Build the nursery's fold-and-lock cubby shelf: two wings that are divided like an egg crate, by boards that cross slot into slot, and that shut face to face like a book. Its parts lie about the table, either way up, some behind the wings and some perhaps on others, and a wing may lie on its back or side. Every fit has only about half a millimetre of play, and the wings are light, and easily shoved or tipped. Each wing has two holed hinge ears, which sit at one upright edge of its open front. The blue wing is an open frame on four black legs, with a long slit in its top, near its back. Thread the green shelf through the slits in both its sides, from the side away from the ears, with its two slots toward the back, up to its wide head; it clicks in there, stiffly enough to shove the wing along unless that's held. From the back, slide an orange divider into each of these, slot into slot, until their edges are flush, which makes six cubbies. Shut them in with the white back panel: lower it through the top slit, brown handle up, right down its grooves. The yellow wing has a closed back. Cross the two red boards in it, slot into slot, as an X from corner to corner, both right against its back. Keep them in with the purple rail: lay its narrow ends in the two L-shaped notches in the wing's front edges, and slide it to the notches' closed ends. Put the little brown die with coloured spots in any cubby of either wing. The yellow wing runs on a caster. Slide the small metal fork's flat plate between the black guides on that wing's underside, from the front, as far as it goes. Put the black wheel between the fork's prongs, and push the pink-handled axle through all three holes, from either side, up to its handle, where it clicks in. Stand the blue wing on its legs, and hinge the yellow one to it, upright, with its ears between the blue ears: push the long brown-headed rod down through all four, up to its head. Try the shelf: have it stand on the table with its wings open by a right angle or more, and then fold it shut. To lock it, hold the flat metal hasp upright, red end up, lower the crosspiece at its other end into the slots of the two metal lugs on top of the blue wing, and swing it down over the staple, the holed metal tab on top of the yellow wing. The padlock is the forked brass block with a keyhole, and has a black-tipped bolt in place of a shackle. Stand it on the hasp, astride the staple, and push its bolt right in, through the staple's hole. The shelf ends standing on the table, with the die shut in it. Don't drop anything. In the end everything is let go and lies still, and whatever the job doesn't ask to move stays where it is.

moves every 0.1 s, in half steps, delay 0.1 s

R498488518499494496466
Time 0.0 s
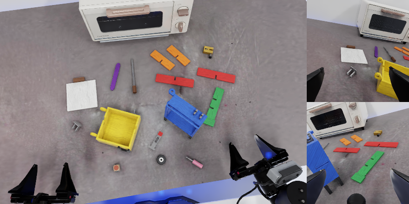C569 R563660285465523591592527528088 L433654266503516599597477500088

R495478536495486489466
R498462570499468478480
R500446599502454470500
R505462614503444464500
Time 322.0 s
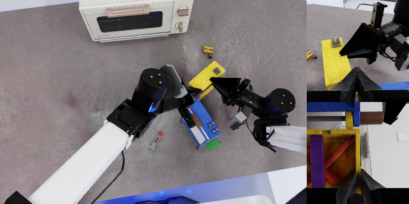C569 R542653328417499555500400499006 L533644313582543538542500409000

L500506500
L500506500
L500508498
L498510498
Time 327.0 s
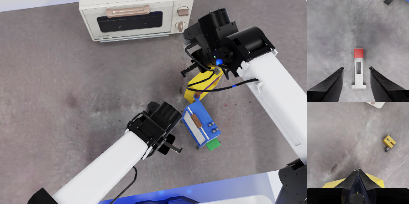C569 R536649342491591541587487547000 L503682289509598518586501448035

R518542519467526506500 L516482516507500491500
R518538513475518505500 L509490509505500495500
R512520504488508502500 L507494505
R504508499 L504496503
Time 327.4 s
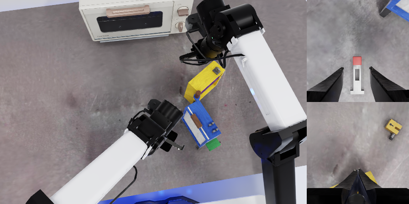C569 R539657346493597525594499533000 L505680292512597521586500449035

hold
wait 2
R503498492
R508498485
R512496487
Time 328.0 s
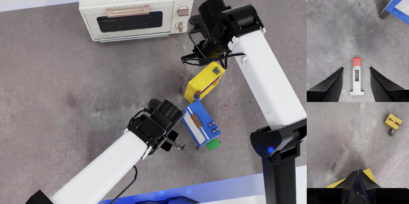C569 R540658344493597522595499532000 L505680292513597522586500449035

R513494492
R519496493500500500500
R525496493
R538498487494504497500
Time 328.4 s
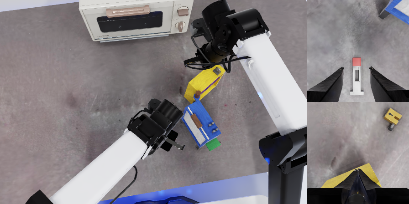C569 R542657342493597522595500532000 L505680292513597522586500449035

R543498482492506497500
R551498469489506494500
R554498459485506494500
R553500451485506494500
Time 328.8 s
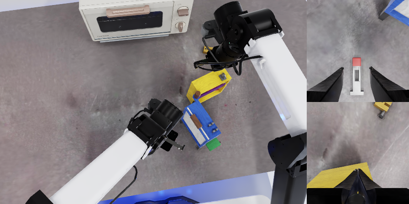C569 R550657338495598517596500528000 L505680292513597522586500449035

R550500446485504494500
R542498443484502496500
R536498440486502496500
R529500435486500496500
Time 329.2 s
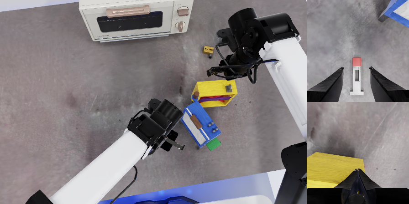C569 R558657328498600507597500524000 L505680292513597522586500449035

R523498435488498496500
R515498433492494497500
R509498433494492497500
R501498437498492498500
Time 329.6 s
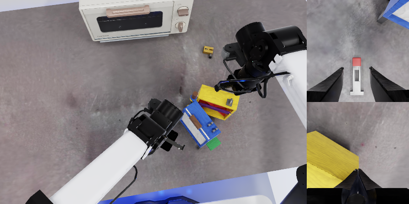C569 R562657315500600500597500525000 L505680292513597522586500449035

R494498439500490500500
R495498463500492500500
R494498471502492500500
R491500466500490498500
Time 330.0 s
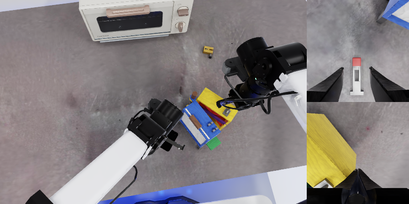C569 R562657305500600499596500529000 L505680292513597522586500449035

R492498473500492498500
R493498479500494500500
R491498479500494500500
R493498481500494500500
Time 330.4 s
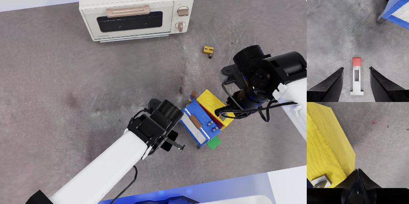C569 R560657301500600499594500533000 L505680292513597522586500449035

R494498485502494498500
R494498485
R494498487500496500500
R496498487500496500500
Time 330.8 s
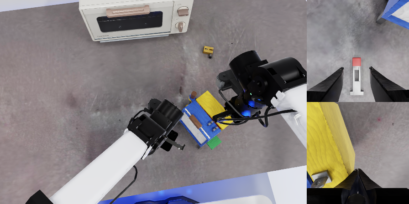C569 R558657298501600500593500536000 L505680292513597522586500449035

R494498485500494500500
R495498489
R495498491
R493498491
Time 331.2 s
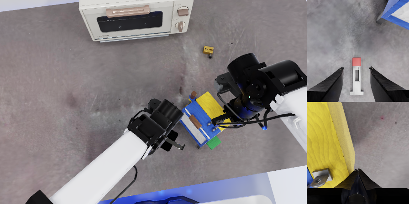C569 R557657296501600500593499538000 L505680292513597522586500449035

R493498493
R497500495
R497500495
R497498495
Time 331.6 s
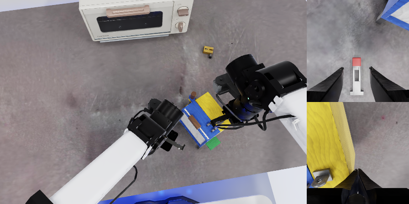C569 R557657296501600500592499539000 L505680292513597522586500449035

R497498495
R497498495
R499500496
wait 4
L502514502
L502524502
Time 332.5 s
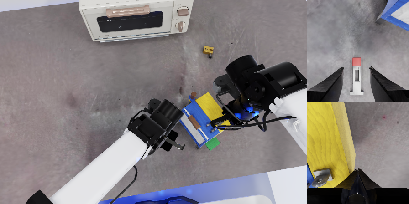C569 R556657296501600500592499539000 L505680292513597522586500449035

L500524502
L500522500
L502520502
L500522502
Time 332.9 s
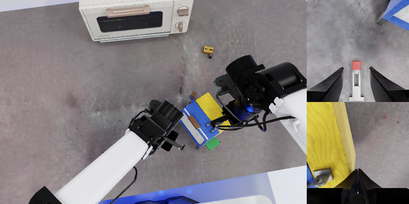C569 R556657295501600500592500539000 L506683292513597522586500449035

L500518500
L500516500
L500518500
L498520500
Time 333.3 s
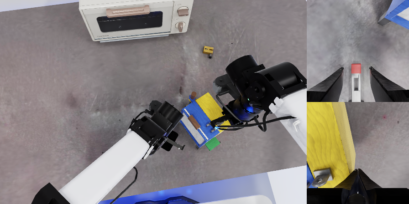C569 R556657295500600500592500539000 L506686293513597522586500449035

L498516500
L498510500
L498506500500500500470
L498506500500500500470
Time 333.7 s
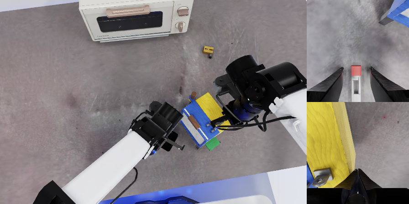C569 R556657295500600500592500539000 L506687293513597522586500449029

L498504500498500502484
L498502500500500500493
L498504500500500500493
L498504500498500500493
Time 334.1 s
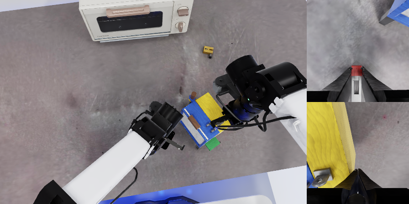C569 R556657295500600500592500539000 L506688293514596523586500449013

hold
hold
hold
hold
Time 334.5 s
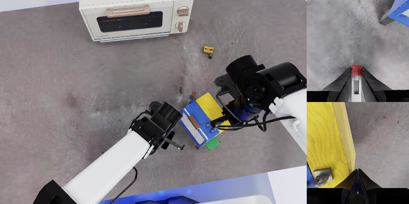C569 R556657295500600500592500539000 L506688293514597522586499449013

R505494505 L498484500502500500490
R509490507 L500464500502502498490
R507480507 L510424499514504486490
R505474507 L522388503528508474490
R503468505502498498500 L540366503542512461490
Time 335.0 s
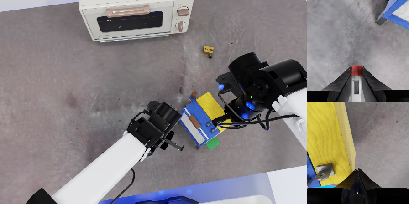C569 R557654296500600500592501539000 L506680292518595526585498448013

R504466503502496500500 L554362501548514456490
R508454497509480509500 L564362501551516451490
R511442493516466516500 L566362501553516449490
R514442490525454524500 L566370501555516449490
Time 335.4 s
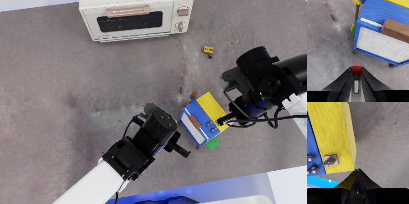C569 R557647295495600502589504545000 L514657291544576548579492440013

R514454488526446528500 L567374499555516449490
R516468486526442528500 L567384497555516449490
R514476486528440530500 L565388495558516447490
R510482485530440530500 L563400495558516445490
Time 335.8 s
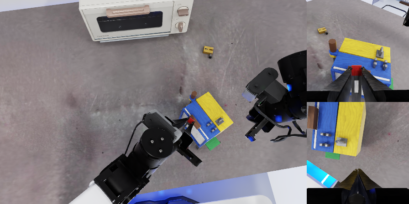C569 R561639292474596512570511570000 L525639291568541561570490429013

R508484487530440530500 L559406494558516445490
R506490487530440530500 L552432491555516449490
R504498484530442530500 L542448488553516451490
R496510485528448528500 L526476487542512461490
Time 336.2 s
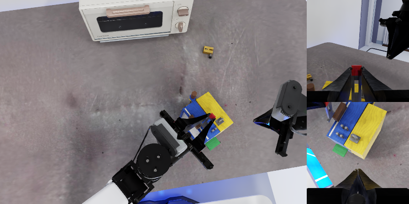C569 R563637289450585514540509591000 L536630291580498561560495420013

R489518488525454524500 L514494488533508468490
R487524494518466517500 L506498489521504479490
R486526498513478512500 L501496490512504489490
R492516503509488505500 L499484492509502493490
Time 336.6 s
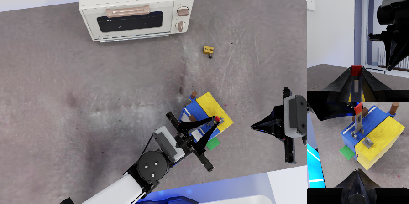C569 R561641286436576509516501599000 L539634290580477555556498417013

R497504504506494503500 L501486494505502497490
L501490496
L501490496
L501488496
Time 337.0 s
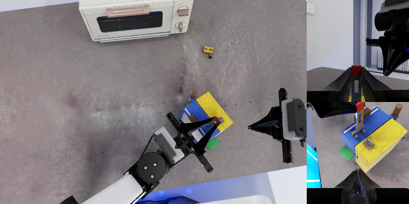C569 R561643287434575509512499599000 L539633290580476554556499417013

L501488496
L501490496
L500494498
L500496498
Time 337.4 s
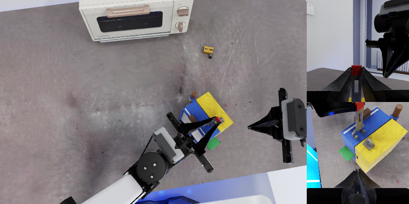C569 R561643287434574509512499599000 L539632290580475554556499417013

L500496498
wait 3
L500504500
L500510502500500498490
L500514502
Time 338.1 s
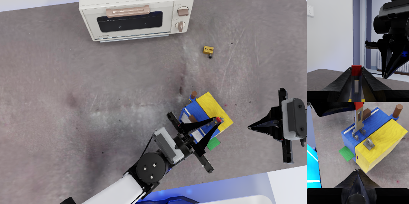C569 R561643287434574509512499599000 L539632289580474554555499417013

L500516502
L498512500
L500514500
L500514502
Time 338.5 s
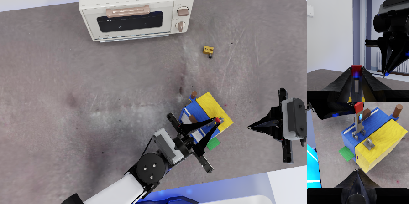C569 R561643287434574509512499599000 L539633289580473554555499417013

L500516502
L500516500
L500518500
L500512502
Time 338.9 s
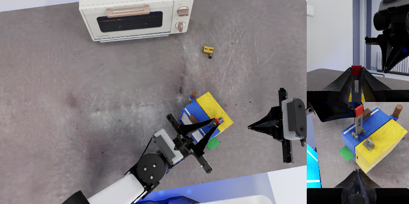C569 R561643287434574509512499599000 L539635289580473554555499417013

L500508502
L500506500
L500506500
L500506502
L500506502
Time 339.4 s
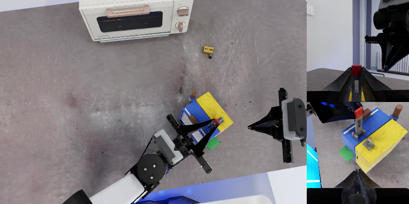C569 R561643287434574509512499599000 L539636289580473554555499417013

hold
hold
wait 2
L500500500497498504490
L502500500495498507490
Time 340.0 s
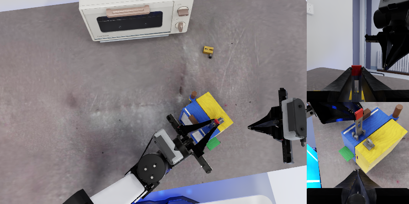C569 R561643287434574509512499599000 L539637289580474554555499417013

L506500503495500509490
L507500505492500511490
L508500503492500513490
L505500505492500515490
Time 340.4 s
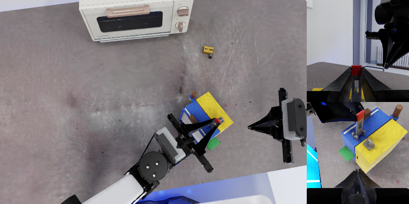C569 R561643287434574509512499599000 L540637290581481555556498417013

L506500503494500513490
L506500503494500511490
L506500503494500511490
L506500503497500510490
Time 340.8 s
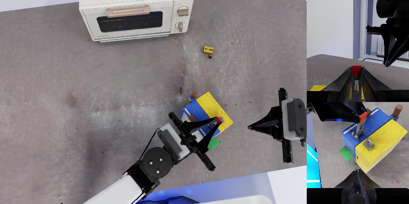C569 R561643287434574509512499599000 L541637291582490556556498417013

L506502501497500510490
L506500501497500510490
L506502501494500511490
L504502501495500509490
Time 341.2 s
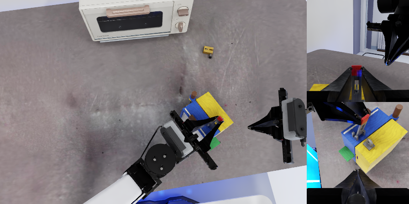C569 R561643287434574509512499599000 L542637291583496556556499417013

L502502500497500508490
L502500498
hold
hold
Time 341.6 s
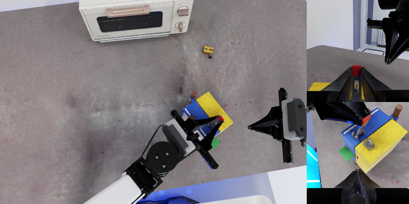C569 R561643287434574509512499599000 L542637291583500556556499417013

hold
L502498500
L502498500499498504490
L504498503497498508490
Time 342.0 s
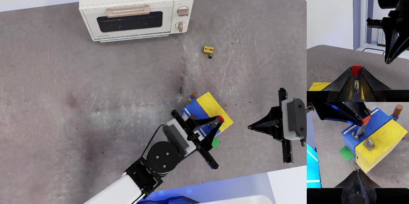C569 R561643287434574509512499599000 L542637291583501556556499417013

L504500503495500507490
L505500505492500511490
L505500505492500513490
L505502505490500515490
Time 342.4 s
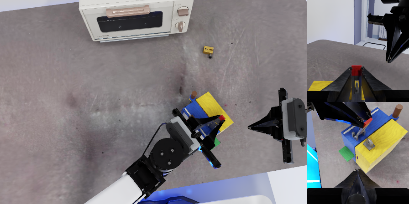C569 R561643287434574509512499599000 L543637292582508557557500418013

L507502505490500517490
L507502505490500517490
L507504505490500517490
L507504505490500517490
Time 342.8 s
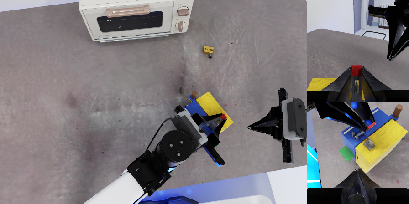C569 R561643287434574509512499599000 L545638293581521555557500418013

L507504505490500517490
L507504505490500517490
L507506505490500517490
L506506503490500517490
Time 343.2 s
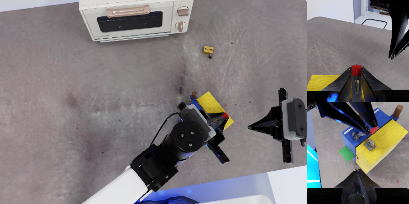C569 R561643287434574509512499599000 L546638294578534553557500418013

L506506503488500516490
L508508503488500516490
L507508505490500517490
L506508503490500517490
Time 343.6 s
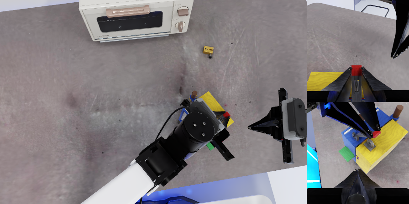C569 R561643287434574509512499599000 L547639295573546551557500418014

L506508503490500517490
L506508503489500519490
L506510503489500519490
L504510503488500516490
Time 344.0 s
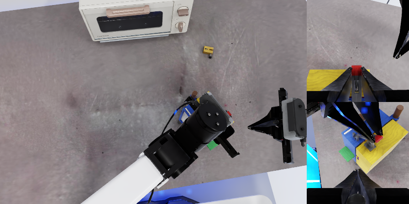C569 R561643287434574509512499599000 L548641295567557547557501418014

L504510503488500516490
L504510503488500516490
L504510503490500517490
L504510503490500517490
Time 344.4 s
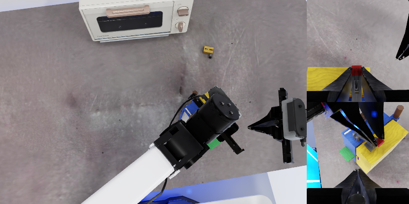C569 R561643287434574509512499599000 L549642296560568542557501418014

L504512501490500517490
L502512500490500517490
L500512500490500515490
L498508498493500509490
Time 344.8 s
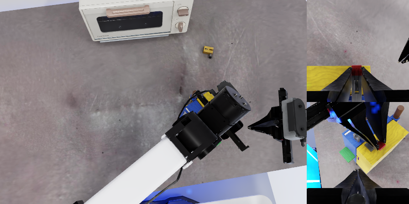C569 R561643287434574509512499599000 L550643297553576538557501418014

L498506498
hold
hold
hold
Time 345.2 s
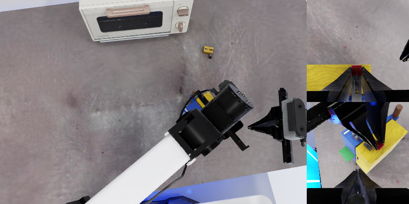C569 R561643287434574509512499599000 L549644296550579536557501418014

hold
hold
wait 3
L502500500500500500517
L502498500500502500517
